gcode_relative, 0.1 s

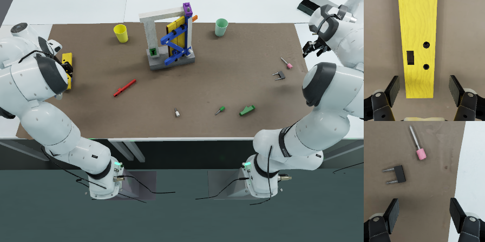R 505 -655 184, 10 1 -100, 8 -100 0, 69. L 466 647 62, 1 -2 -100, 17 -99 2, 75. Camera -226 3 1034, 40 0 -92, -1 -100 0

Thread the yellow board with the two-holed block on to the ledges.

T1 G91 G1 X0.0 Y0.0 Z0.0 A0.0 B0.0 C0.0 S68.9
T2 G91 G1 X-0.1 Y-0.1 Z-3.1 A0.0 B0.0 C0.0 S75.5
